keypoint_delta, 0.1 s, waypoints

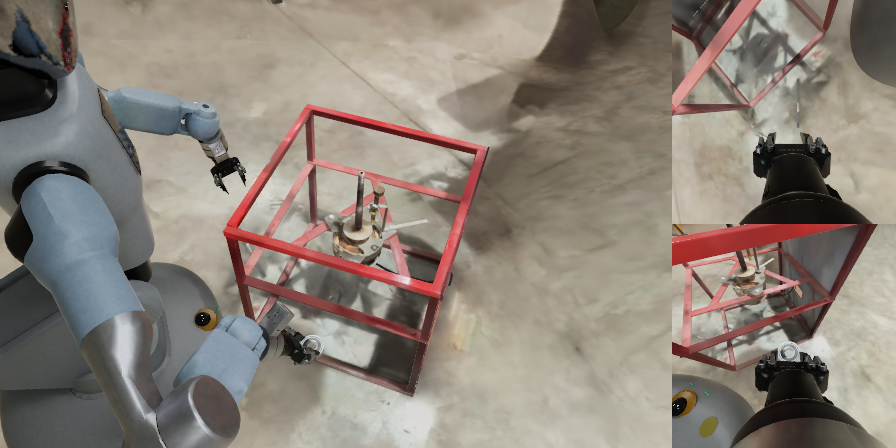R -59 1119 593, 42 82 40, 68 1 -74, 50. L -323 1218 1207, 17 98 8, -88 19 -44, 57. Camera 1469, 0 76 65, 100 0 0

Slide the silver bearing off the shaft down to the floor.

R501635497523503471477501521 L500500500497500498505498502
